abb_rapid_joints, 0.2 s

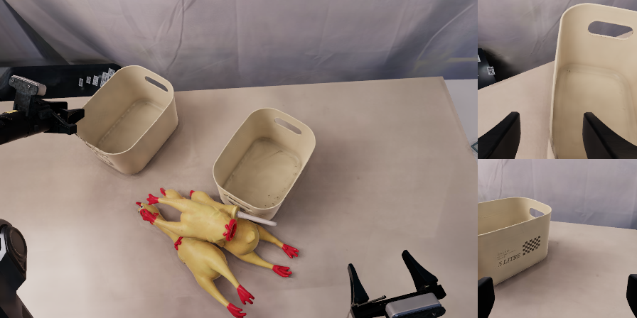R joints 5 0 0 11 18 -14, 179 -274 200, 97 15 -22, 16 -99 6, 100. L joints 19 138 -118 -54 57 71, 585 366 170, 65 -46 -61, -51 -86 11, 48. Camera 71 -3 905, 44 -3 -90, -6 -100 0
T_ROB_R: MoveAbsJ [5.3,0.4,0.2,11.1,17.8,-14.2], vmax, fine, tool0;
T_ROB_R: g_MoveTo 99.6;
T_ROB_L: MoveAbsJ [18.9,138.4,-117.8,-53.5,56.7,71.0], vmax, fine, tool0;
T_ROB_L: g_MoveTo 47.8;

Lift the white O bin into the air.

T_ROB_L: MoveAbsJ [15.7,143.6,-123.4,-52.5,53.6,67.9], vmax, fine, tool0;
T_ROB_L: g_MoveTo 45.7;
